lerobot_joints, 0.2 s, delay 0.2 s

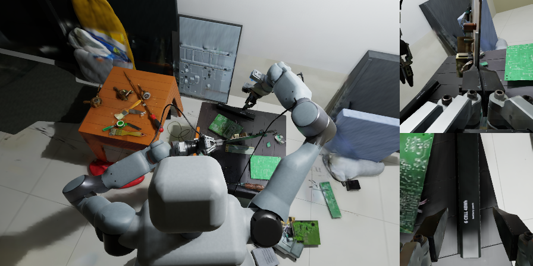R joints -126 -58 60 55 76 -17 -62, 647 -292 83, 15 31 -94, 90 -43 0, 49. L joints 21 -47 29 -121 -31 16 19, 384 -157 173, 24 -96 -17, -91 -16 -38, 2. Camera -111 -11 1100, 50 -3 -86, -4 -100 1
{"right_j1.pos": -126.2, "right_j2.pos": -57.6, "right_j3.pos": 60.0, "right_j4.pos": 54.9, "right_j5.pos": 76.4, "right_j6.pos": -17.0, "right_j7.pos": -61.6, "right_grip.pos": 48, "left_j1.pos": 21.1, "left_j2.pos": -47.3, "left_j3.pos": 29.3, "left_j4.pos": -121.3, "left_j5.pos": -31.5, "left_j6.pos": 16.1, "left_j7.pos": 18.7, "left_grip.pos": 2}

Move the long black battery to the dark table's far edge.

{"right_j1.pos": -126.3, "right_j2.pos": -57.8, "right_j3.pos": 60.2, "right_j4.pos": 54.8, "right_j5.pos": 76.5, "right_j6.pos": -17.1, "right_j7.pos": -61.4, "right_grip.pos": 47, "left_j1.pos": 28.4, "left_j2.pos": -51.7, "left_j3.pos": 20.2, "left_j4.pos": -121.2, "left_j5.pos": -56.6, "left_j6.pos": 29.7, "left_j7.pos": 14.1, "left_grip.pos": 0}
